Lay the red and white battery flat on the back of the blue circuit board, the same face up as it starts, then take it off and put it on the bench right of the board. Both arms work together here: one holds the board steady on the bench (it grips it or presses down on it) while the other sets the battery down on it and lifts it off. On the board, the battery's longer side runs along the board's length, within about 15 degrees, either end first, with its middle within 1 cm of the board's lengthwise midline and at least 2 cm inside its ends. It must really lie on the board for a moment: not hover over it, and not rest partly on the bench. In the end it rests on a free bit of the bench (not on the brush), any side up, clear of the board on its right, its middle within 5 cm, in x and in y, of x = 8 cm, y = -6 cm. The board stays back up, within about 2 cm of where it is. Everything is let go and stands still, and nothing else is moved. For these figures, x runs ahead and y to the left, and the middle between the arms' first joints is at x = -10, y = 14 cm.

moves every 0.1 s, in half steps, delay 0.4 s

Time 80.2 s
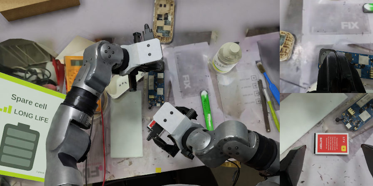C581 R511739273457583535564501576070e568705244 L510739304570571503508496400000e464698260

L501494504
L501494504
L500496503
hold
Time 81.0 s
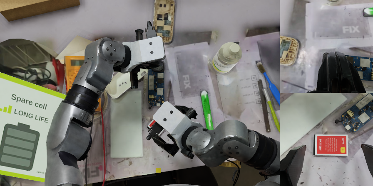C581 R511739273457583536564501576070e568705244 L511737305570571504507498400000e465697261

R486538503500502500500 L499542504
R493550501 L496548504
R499546499 L486544503
R499540499 L482536502
R499526496 L490522499
R500518494 L487520499
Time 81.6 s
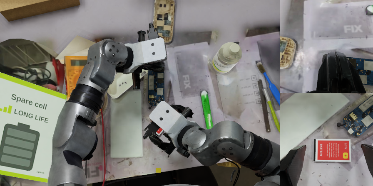C581 R509743274457582536565501576070e567706244 L512742306570571503507498400000e468697261

R501510493 L487518496
R503508494 L487518496497498506500
R504508493 L487518496497498506500
R504508493 L487518496497498506500
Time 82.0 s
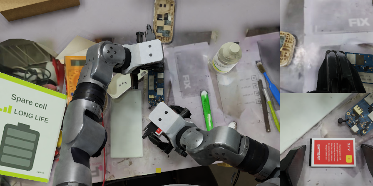C581 R508748274456582537565500576070e567707242 L512744306572569504505500400000e472695262

R504508493 L487518496496498507500
R504508493 L487518496494498506500
R504508493 L487518496494496506500
R504508493 L487518496496496504500
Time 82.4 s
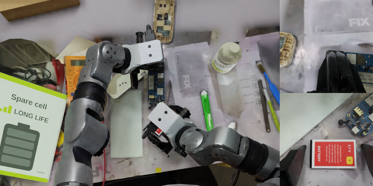C581 R508748275456582538565500576070e567707242 L512744306572569504505501400000e473694263

R504508493 L487518496497498506500e493510496
R504506493 L489518494497498506500
R503506494 L487518496496498507500
R504506493 L489518494494498506500
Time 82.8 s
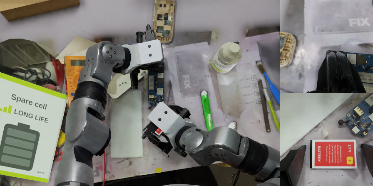C581 R508748275456581538565501576070e567707242 L512744306572569504505500400000e473694263

R504506493 L487518493494496506500
R503506494 L486518495496498504500
R503506494 L489518494497498506500
R501502499497500497476 L489518494496498507500
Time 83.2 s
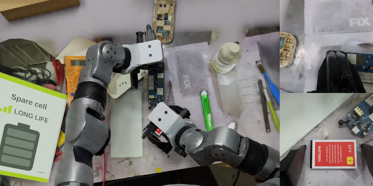C581 R508748275456581538565501576070e567707242 L512744307572569504505500400000e473694263

R500500503497500497476 L487518493494498506500
R503500506500502497487 L489516494494498506500
R503500506500502497490 L489516494496498504500
R504490504501502499490 L489516494496498504500
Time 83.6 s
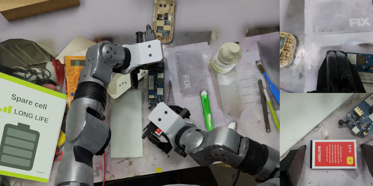C581 R507748274455581536565502576059e567707242 L512744307572569504505501400000e473694263

R504480504500502497490 L489516494497498506500
R503466503501496499490 L489516494496498504500
R496454501500488503490 L489516494496498504500
R489458500501466507490 L489516494496498504500
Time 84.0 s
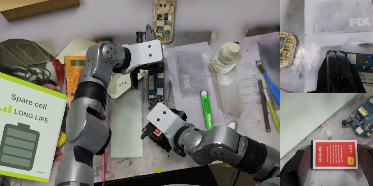C581 R508748274456582536565502576056e566707243 L512744307572569504505501400000e473693263

R490468502500448506490 L489516494496498504500
R490480502501436504490 L489516494496498504500
R487488499503430506490 L489516494496498504500
R487492496501434507490 L489516494494498506500
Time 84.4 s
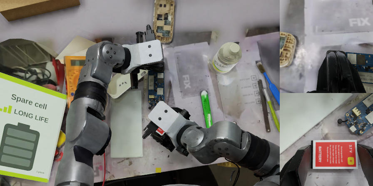C581 R509743274454584530555501583056e568703247 L512744307572569504505501400000e473693263

R492496500501440504490 L489516494494498506500
R489494500501458504490 L489516494496498504500
R492494506504476504490 L489516494496498504500
R493492504504490504490 L489516494496498504500
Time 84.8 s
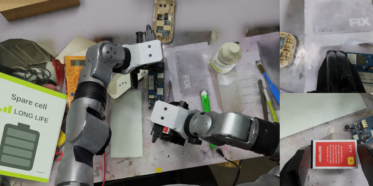C581 R509742274447584511523502597056e571695254 L512744307572569504505501400000e473693263

R493488510504496504490 L489516494496498504500
R493488513504498504490 L489516494496498504500
R493488513504498504490 L489516494496498504500
R492488514507500504490 L489516494496498504500
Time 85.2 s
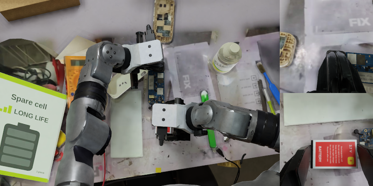C581 R509742272445583500505503600056e572691257 L512744307572569504505501400000e473693263

R493490510506500503490 L489516494496498504500
R496492507 L489516494496498504500
R496494504 L489516494496498504500
L489516494496498504500
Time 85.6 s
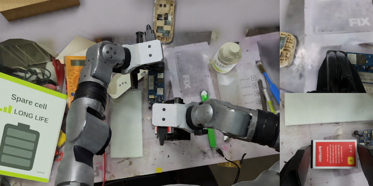C581 R508742273444583500504503600056e572691257 L512744307572569504505501400000e473693263

L489516494496498504500
L489516494494498506500
L489516494496498504500
R497500514 L489516494496498504500
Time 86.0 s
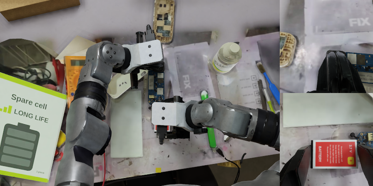C581 R508741274444583501504502600056e572690257 L512744307572569504505501400000e473693263

R495500528 L489516494496498504500
R494502555 L489516494496498504500
R492504571 L489516494496498504500
R492514574 L489516494496498504500
R494524567 L489516494496498504500
R502534547 L489516494496498504500
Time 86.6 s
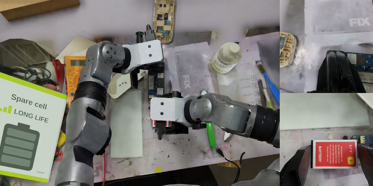C581 R506740280443582501503501600056e569690260 L512744307572569504505501400000e473693263

R503534528 L489516494496498504500
R506524514 L489516494496498504500
R501516507 L489516494496498504500
R503508503 L489516494496498504500
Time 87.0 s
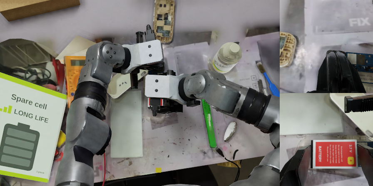C581 R504743290443582501504501600056e565691264 L512744307572569504505501400000e473693263

R503506500 L489516494496498504500
R503504500499500499514 L489516494494498506500
R503504500499500499509 L489516494496498504500
R503504500499500499505 L489516494496498504500
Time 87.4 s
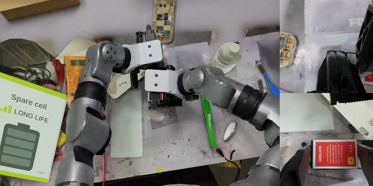C581 R504746292443582501504501600056e563692264 L512744307572569504505501400000e473693263

L489516494496498504500
L489516494496498504500
L489516494496498504500
L489516494496498504500
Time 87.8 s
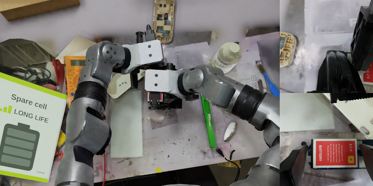C581 R505746291443582501504502600065e563692264 L512744307572569504505501400000e473693263

L489516494496498504500
L489516494496498504500
L489516494496498504500
L489516494496498504500
L489516494496498504500
L489516494496498504500
L489516494496498504500
R500500500500500500481 L489516494496498504500
R500500500500500500481 L489516494496498504500
R500500500500500500489 L489516494496498504500
R500500500500500500490 L489516494496498504500
R500500500500500500490 L489516494496498504500
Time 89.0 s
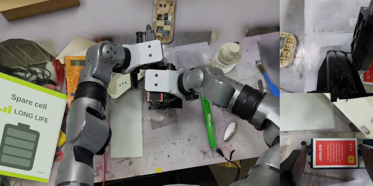C581 R505746291444583501504502600057e563692264 L512744307572569504505501400000e473693263

L489516494496498504500
L489516494496498504500
R501496499 L489516494496498504500
R503492500 L489516494496498504500
R520478497500496500490 L490516493496498504500
R537468494 L489516494494498506500
R564466489500494503490 L489516494496498504500
R578470484499492504490 L489516494496498504500
R590478479497490506490 L489516494496498504500
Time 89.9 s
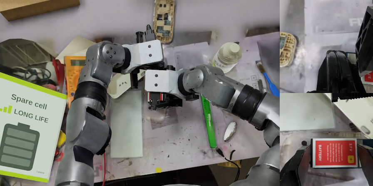C581 R506746291444583500503501600057e565690263 L512744307572569504505501400000e473693263

R590482479500488506490 L489516494496498504500
R596490482500488506490 L491510494496498504500
R599496488503490503490 L494504494496498504500
R593504490503492503490 L493482499492502503500
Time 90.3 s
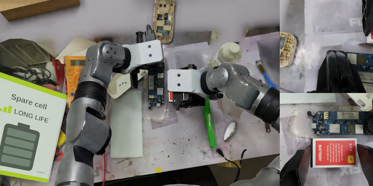C581 R521741289445583498499502600057e573685259 L512744307572569504505501400000e473693263

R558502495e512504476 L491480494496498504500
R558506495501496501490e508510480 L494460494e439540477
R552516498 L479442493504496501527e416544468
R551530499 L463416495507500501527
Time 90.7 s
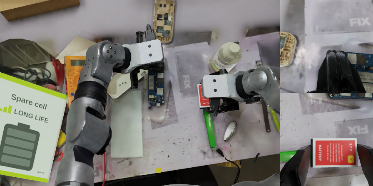C581 R538741286443582495493502600057e579681252 L511744307571571503506499400000e471694263

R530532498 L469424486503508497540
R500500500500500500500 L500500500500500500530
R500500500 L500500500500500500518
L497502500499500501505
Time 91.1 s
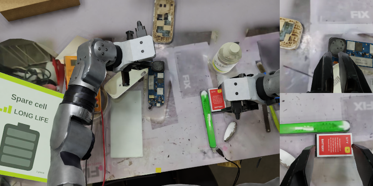C581 R545743286442581494491501600046e581682249 L504737307568573506509500400024e464697260

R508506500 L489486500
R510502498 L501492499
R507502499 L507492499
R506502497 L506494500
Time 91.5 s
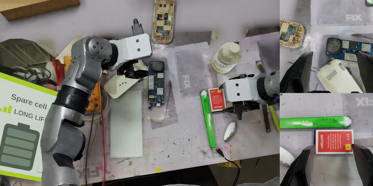C581 R545744286442581493489500599046e580684250 L501735307567574506510499400053e461697260

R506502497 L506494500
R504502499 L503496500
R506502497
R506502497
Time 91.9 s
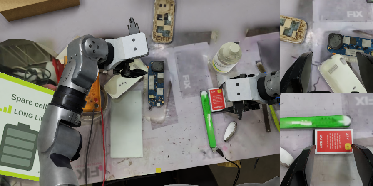C581 R545745286442581494490500599046e580684250 L502735307567574505509499400054e460697260

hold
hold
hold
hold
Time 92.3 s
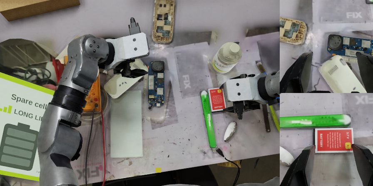C581 R546745286442581494490501600046e580684250 L502734307567574505508499400054e460696260

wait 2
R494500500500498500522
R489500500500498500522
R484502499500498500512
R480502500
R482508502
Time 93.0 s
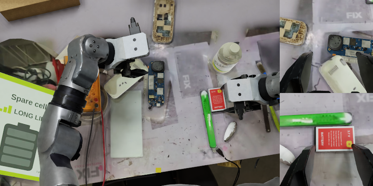C581 R546745286443582494490501600055e580684249 L502734307567574505508499400054e460696260

R484514502
R490516502
R497516503
R497510503
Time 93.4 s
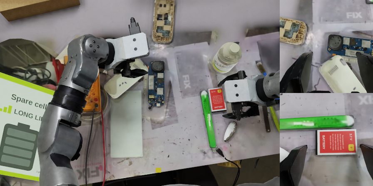C581 R544746285443582493490502600067e580684250 L502734307567574505508499400054e460696260

R497506503
R496504501
R496504501
R496504501
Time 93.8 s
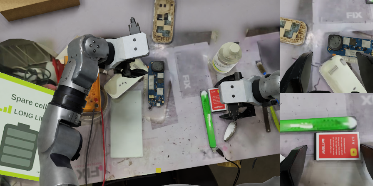C581 R543748285442581493490502599067e579686250 L502734307567574505508499400054e460696260

R496504501
R496504501
R497504500
hold
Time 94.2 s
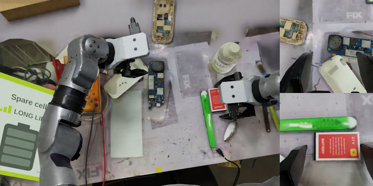C581 R543748285442581492489502599068e579686250 L502734307567574505508499400054e460696260

hold
R500502500500500497478
R500500500500500497478
R499500501501502499487
R500500500500502500490
